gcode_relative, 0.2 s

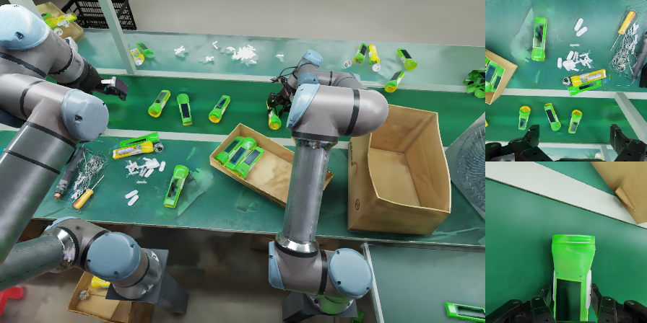R 740 -134 27, -9 40 -91, -12 90 41, 54. L 372 370 420, 46 1 -89, -3 100 0, 88. Camera -176 -35 936, 57 3 -82, 7 -100 1

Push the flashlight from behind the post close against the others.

T1 G91 G1 X-0.1 Y0.7 Z-1.6 A0.0 B0.0 C0.0 S53.3
